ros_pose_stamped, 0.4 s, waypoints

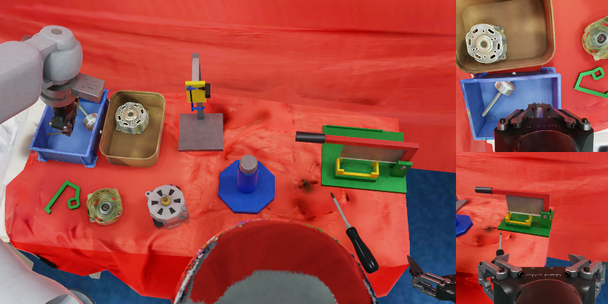R 297 -343 141, 78 23 -58, 26 -97 -3, 102. L 504 455 88, 2 17 -98, -100 9 0, 11. Camera -33 21 1107, 46 5 -89, 12 -99 0
right_pose: {position: {x: 0.2973, y: -0.3428, z: 0.1405}, orientation: {x: -0.881, y: -0.110, z: -0.454, w: 0.072}}
right_gripper: {position: 0.1018}
left_pose: {position: {x: 0.5039, y: 0.4549, z: 0.0880}, orientation: {x: -0.673, y: 0.734, z: 0.057, w: 0.066}}
left_gripper: {position: 0.0110}

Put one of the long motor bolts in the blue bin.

left_pose: {position: {x: 0.5032, y: 0.4568, z: 0.0420}, orientation: {x: -0.674, y: 0.733, z: 0.059, w: 0.065}}
left_gripper: {position: 0.0000}
